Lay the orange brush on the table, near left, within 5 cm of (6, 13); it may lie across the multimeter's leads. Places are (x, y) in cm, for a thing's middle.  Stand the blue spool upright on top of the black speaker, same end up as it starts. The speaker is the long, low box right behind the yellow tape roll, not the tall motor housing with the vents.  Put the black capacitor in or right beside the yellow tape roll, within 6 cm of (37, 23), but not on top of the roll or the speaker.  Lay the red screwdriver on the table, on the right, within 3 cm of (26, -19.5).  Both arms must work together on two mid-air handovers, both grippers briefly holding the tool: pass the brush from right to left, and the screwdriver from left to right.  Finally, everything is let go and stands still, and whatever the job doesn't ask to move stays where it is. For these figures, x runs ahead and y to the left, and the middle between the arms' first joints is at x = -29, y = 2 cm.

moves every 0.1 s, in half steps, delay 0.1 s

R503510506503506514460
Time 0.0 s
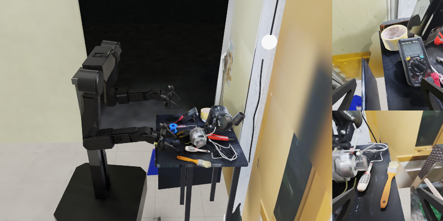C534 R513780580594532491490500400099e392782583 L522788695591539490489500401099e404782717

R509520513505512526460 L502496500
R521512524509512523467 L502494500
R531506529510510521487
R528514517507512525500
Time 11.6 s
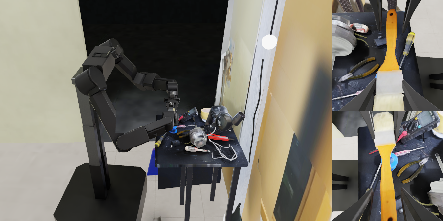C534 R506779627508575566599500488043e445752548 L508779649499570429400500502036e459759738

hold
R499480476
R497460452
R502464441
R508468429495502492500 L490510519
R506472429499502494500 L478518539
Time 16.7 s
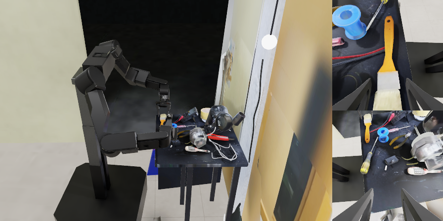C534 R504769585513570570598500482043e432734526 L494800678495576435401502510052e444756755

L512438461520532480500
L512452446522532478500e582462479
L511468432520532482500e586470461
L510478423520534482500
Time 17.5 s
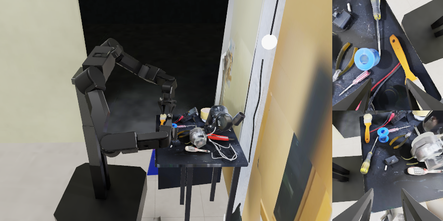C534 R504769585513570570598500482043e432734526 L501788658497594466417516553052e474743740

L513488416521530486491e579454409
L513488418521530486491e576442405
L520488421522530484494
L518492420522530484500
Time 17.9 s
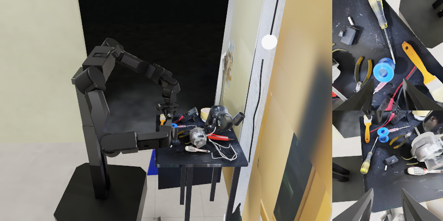C534 R504769585513570570598500482043e432734526 L505785644502598481431515571043e487733722

L516496420522530484500e550438386
L518492422522528482500e546428384
L527492429526528479500
L520502421524530481500
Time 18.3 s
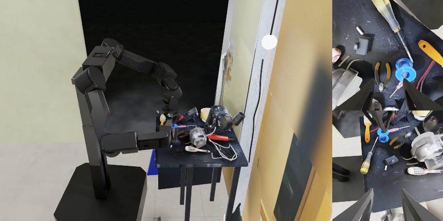C534 R504769585513570570598500482043e432734526 L510783631513599496449510586043e495724702

L508524423523528486500
L507532433519524488500e492478388
L499528454512514495500e498468424
L506522477509508493500
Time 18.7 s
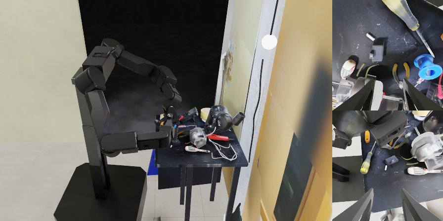C534 R504769585513570570598500482043e432734526 L511789620521597507466501594043e496719684

L506526479
L496534480502502500500
L491530477e495476456
L488526477502504502500e498470458
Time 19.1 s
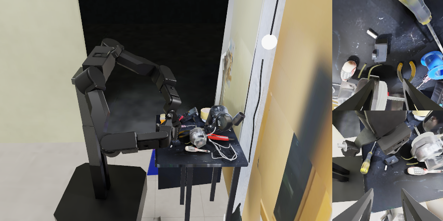C534 R504769585513570570598500482043e432734526 L512795617521598506465502594043e496716678

L503512488506506495500
L506506481
L496514484502504498500
L494516481e492488467
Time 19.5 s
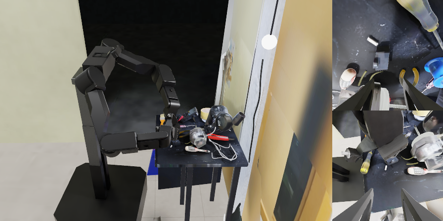C534 R504769585513570570598500482043e432734526 L514797617523597509467499594043e495713674

L492514479e492488467
L496502484
L501498488
L499498488
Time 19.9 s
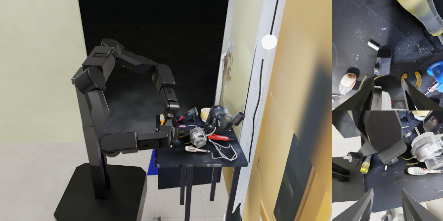C534 R504769585513570570598500482043e432734526 L513799616523597509467499594043e495712671

L497498486
L497498486
L497498488
L495498488
L497500492
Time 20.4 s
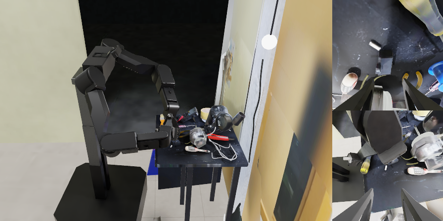C534 R504769585513570570598500482043e432734526 L513798615523597509468499595043e494712671

L500500496
hold
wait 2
L500518496492498497500
L497534492481496492500
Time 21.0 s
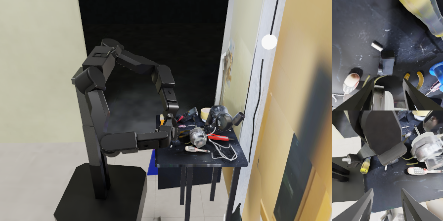C534 R504769585513570570598500482043e432734526 L514798613526596506467503595043e494713670

L490546503488498499500
L482560520499498508500
L494546519
L499536514
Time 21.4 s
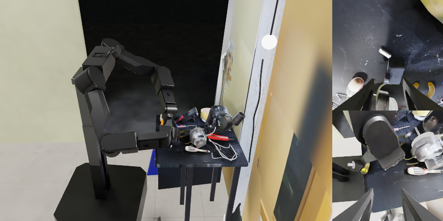C534 R504769585513570570598500482043e432734526 L515805613528596501467509594043e494716672

L491528507
L487526505
L484522502
L484518500e494524505
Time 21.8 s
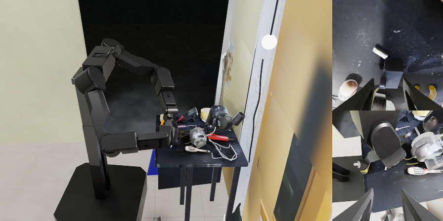C534 R504769585513570570598500482043e432734526 L516807614529596502466509594043e493718672

L484516500500500504469e494522505
L477516494497498508469
L483510496497498506481
L484510498499498506487
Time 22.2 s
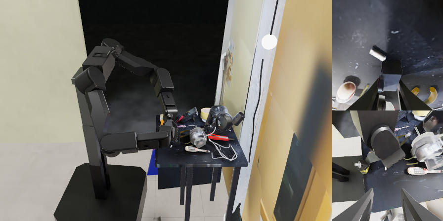C534 R504769585513570570598500482043e432734526 L516808614530595502467508594026e493719672

L484510500499500506487
L488510499498500504487
L488478505
L489446511
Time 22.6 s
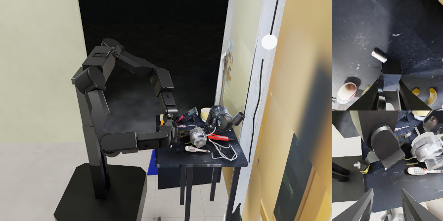C534 R504769585513570570598500482043e432734526 L514807614527596502466507594026e493719673

L503426510492486501490
L522422516488468499490
L530424521486460499490
L522432522488462499490
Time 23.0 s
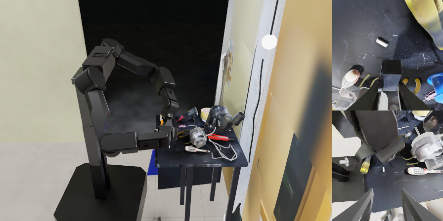C534 R504769585513570570598500482043e432734526 L512794614523597501450511586026e495720681

L517442528488464501490
L518444534486464501490
L527446545488462499490
L528450551488462501490
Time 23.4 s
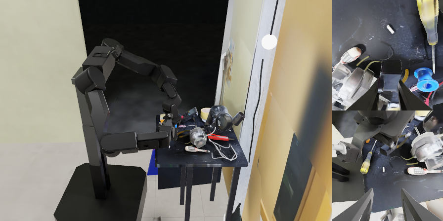C534 R504769585513570570598500482043e432734526 L514784619521598499428516568026e496720692

L526458554488464501490e512466573
L526464558488464499490e512460573
L536466573495468494490
L542462570492466497490
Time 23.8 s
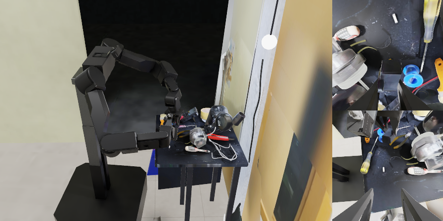C534 R504769585513570570598500482043e432734526 L516781628517598496412517544026e497719705

L537468564490464499490
L535470563488462499490e499466570
L527480564488462501490e497464569
L532482575496466498490
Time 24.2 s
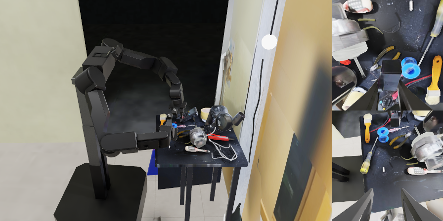C534 R504769585513570570598500482043e432734526 L520779638515599492403516517026e496717717

L537470568492464499490
L537468564490462499490
L533470565488462499490e487472564
L525482566488462501490e484472562
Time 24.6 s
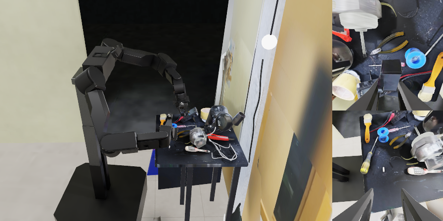C534 R504769585513570570598500482043e432734526 L526775649515598487402514488026e493715728

L528482573494466501490
L531474567492464501490
L535474563490462499490
L535476561488462499490
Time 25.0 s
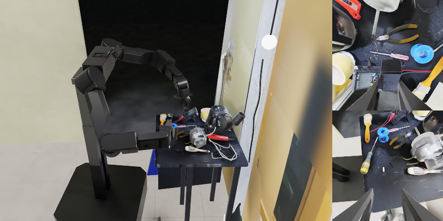C534 R504769585513570570598500482043e432734526 L531773660517598486408511462026e490714737

L533488561488462503490e482484542
L537488560490462503490e486480536
L549486563494462501490
L553486561492460501490
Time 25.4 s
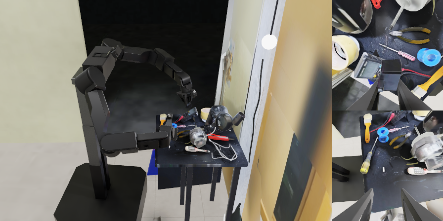C534 R504769585513570570598500482043e432734526 L536774669516597482420502440026e487714743

L562484558490458499490
L560492556490458501490
L560500552490458505490
L561502546490458505490
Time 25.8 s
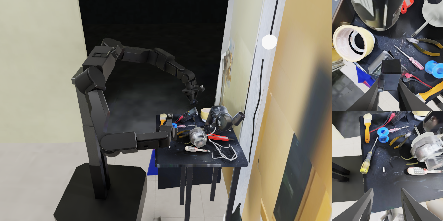C534 R504769585513570570598500482043e432734526 L546773676520596479440495420026e486715745

L567500539490458501490
L563502523488462503490
L558506514486462503490
L560508518488460503490
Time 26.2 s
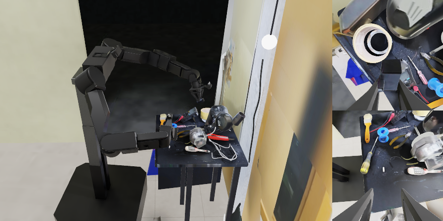C534 R504769585513570570598500482043e432734526 L558775683524595478465487407026e487717742

L558514520488462505490
L558518520488462503490
L537510512492476503490
L527514509498490502490
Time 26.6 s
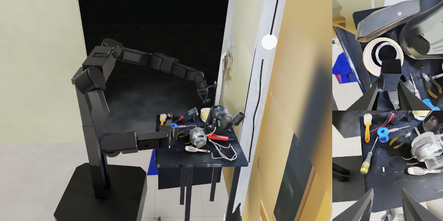C534 R504769585513570570598500482043e432734526 L566779686526594477487480403026e489719736

L529512509
L531512507
L529506505500496498490
L527500507
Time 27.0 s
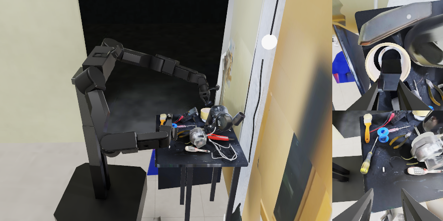C534 R504769585513570570598500482043e432734526 L570784687526594478489480403026e490720732

L525496503
L523492504
L522492502
L522490502
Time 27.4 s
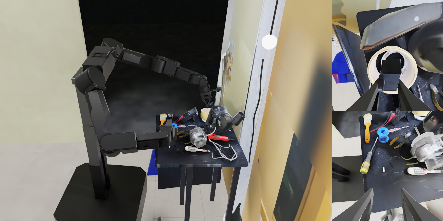C534 R504769585513570570598500482043e432734526 L572788688525594478489480403026e491721729

L522490502500498498490
L520482500
L518476500
L518472498
